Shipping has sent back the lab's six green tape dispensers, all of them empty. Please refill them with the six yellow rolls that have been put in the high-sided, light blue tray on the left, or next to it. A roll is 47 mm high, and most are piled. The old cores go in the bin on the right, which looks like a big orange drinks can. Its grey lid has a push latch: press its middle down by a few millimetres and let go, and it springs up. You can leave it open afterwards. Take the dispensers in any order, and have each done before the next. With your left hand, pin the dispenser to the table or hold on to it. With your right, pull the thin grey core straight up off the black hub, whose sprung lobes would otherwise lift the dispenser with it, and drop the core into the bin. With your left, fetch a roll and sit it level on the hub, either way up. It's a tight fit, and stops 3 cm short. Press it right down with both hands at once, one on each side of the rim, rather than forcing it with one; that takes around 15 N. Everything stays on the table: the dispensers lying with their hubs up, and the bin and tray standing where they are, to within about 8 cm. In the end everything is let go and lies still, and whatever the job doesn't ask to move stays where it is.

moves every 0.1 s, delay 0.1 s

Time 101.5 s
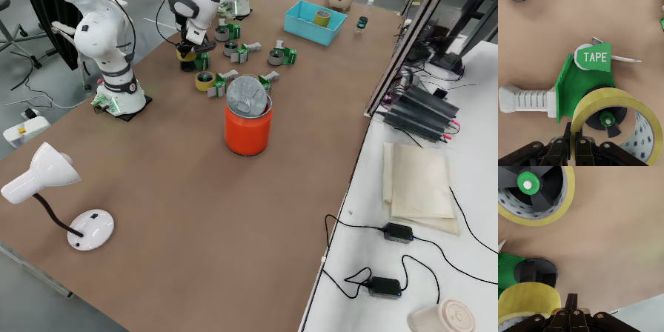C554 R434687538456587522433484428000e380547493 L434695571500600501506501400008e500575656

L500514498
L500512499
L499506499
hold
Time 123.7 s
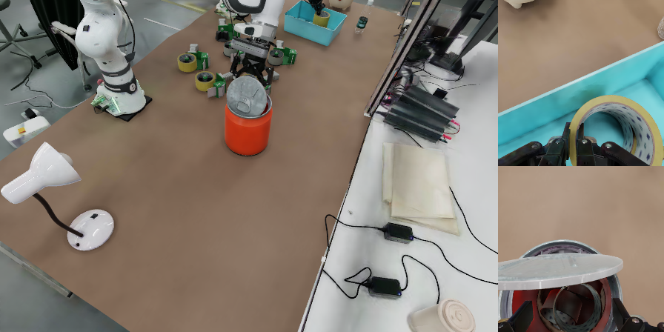C554 R508660442480588457410500543088e411553481 L623698690541587528555500417010e531554712

R506490514 L499480500500500500491
R507487517 L499474500500500500491
R506490513 L498478500500500500491
R505494509 L498485500
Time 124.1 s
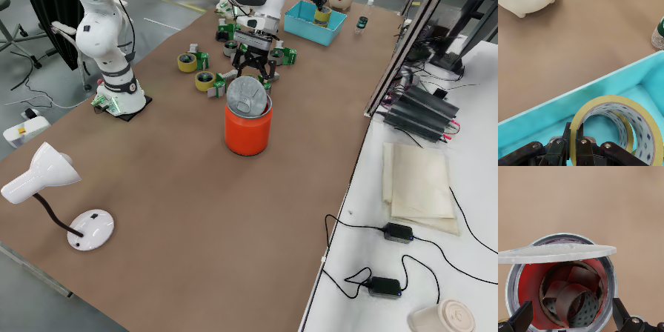C554 R510656447480588457410500543088e411553482 L623691690542587527555500417009e525552712

R504495508 L499487500
R503495507 L499488500
R502497504 L499493501
R503496506 L499491501
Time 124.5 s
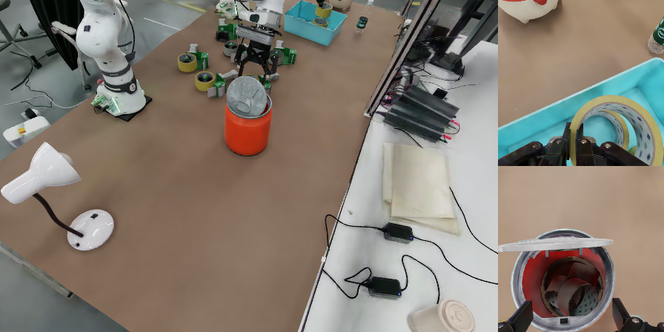C554 R511653449480588457410500543088e411553483 L623686690542587527555500417009e520550712

R505494510 L500486500
R504494509 L500487500
R501498503 L498495500
R500502499 L498502500
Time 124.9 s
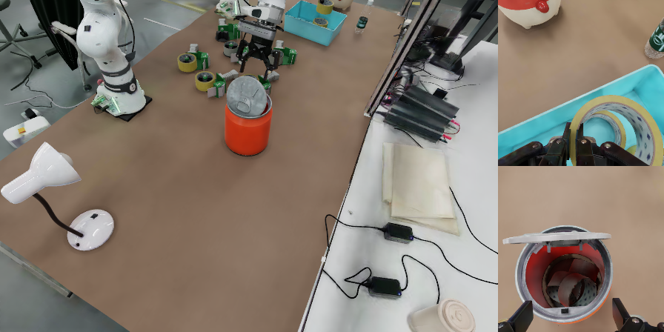C554 R513651452480588457410500543088e412553483 L623682691542587528555500417009e517549712

hold
hold
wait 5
R498502510503497500500 L495499491
R495505521505494501500 L489497482500502500491
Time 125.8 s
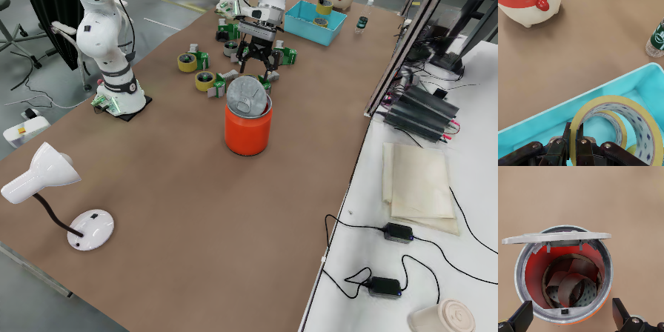C554 R513652453480588458409499542088e412553483 L623682690541587527555500417009e516549711

R491507530506493502493 L483496474
R490507532506492502493 L481495474501502500491
R492507532506491501460 L482495473500502501491
R491507532506491501460 L482495473500502501491
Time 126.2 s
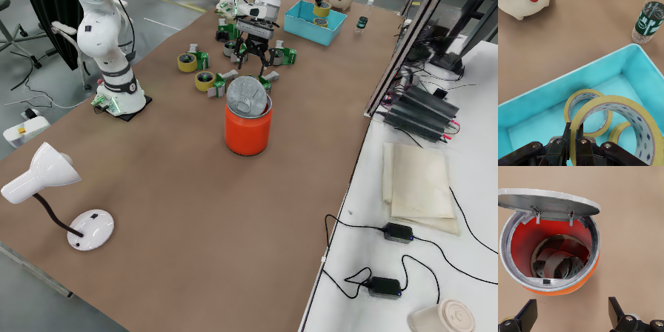C554 R510655465482591463405494531080e409552484 L617681679542587526552500415009e513549710

R490507533507491501460 L481495474500502500491
R491508533507491501460 L480496473501502500491
R491508531506491501460 L480497474500502500491
R491508532506491501460 L480497475500502500491
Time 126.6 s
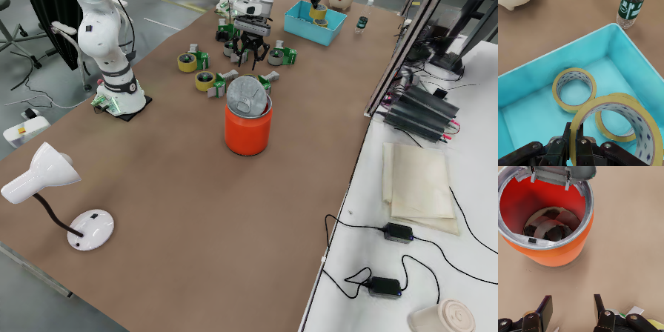C554 R507658479485594470402489517046e405551486 L609679667543587524549500413009e508548708

R491507533506491501460 L479498476500503500491
R491507532506491500468 L477499476
R491507532506491500477 L477499476500502500491
R491507532506491500486 L477499477501503500491
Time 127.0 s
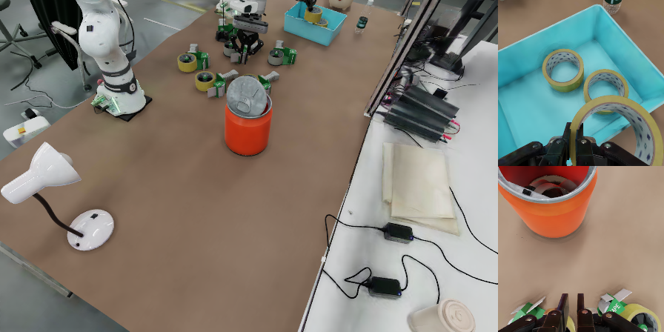C554 R504661493487596477401487502009e403550487 L600678656543587522546500411009e505548707

R491507532506491500495 L476499478500503500491
R491507532506490500500 L475500479500502500491
R491508532506490500500 L474501480500502500491
R491507532506491499500 L474501481501502500491
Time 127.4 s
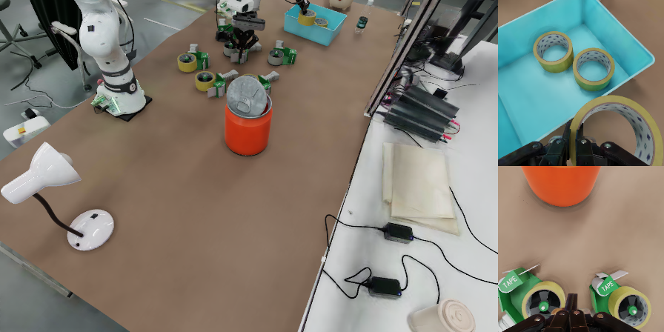C554 R501664507490598484402488486000e401550488 L590679646544588520542500409009e502548706

R491507532506491499500 L473502482500503500491
R490507532506491499500 L473501483500503500491
R491508532506490499500 L472502484500503500491
R492508532505490499500 L471502485501503500491
